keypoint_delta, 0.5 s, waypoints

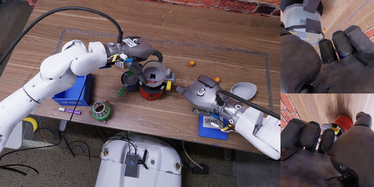R 175 625 224, 12 94 32, 52 21 -83, 68, tips -59 -125 233, -58 -204 235, -20 -138 138, 3 -141 131, 16 -149 122. L 35 638 337, 21 97 -15, 50 3 87, 87, tips -82 123 214, -85 225 213, -36 150 119, -14 155 117, 2 161 108. Camera 810, 0 93 36, 100 0 0

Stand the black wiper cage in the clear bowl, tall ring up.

R580541544486508503442512432t496510499i494487498r500500500 L500500500479499463522501537t500500500i500500500
